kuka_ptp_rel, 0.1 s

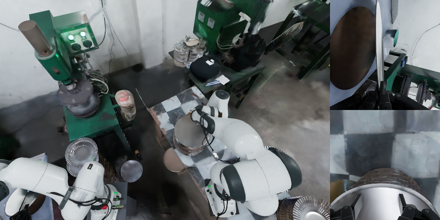R joints -21 -23 30 -158 23 137 56, 373 -293 149, 2 6 -100, -91 -41 -4, 65. L joints 72 46 55 -128 -77 70 70, -32 766 76, 93 13 -35, 32 22 92, 2. Camera -123 -8 1211, 51 -3 -86, -6 -100 0

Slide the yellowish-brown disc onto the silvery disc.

R: GRIP(64.7)
L: PTP_REL {A1 -0.01, A2 0.02, A3 -0.08, A4 -0.05, A5 -0.08, A6 0.04, A7 -0.01}
L: GRIP(0.0)
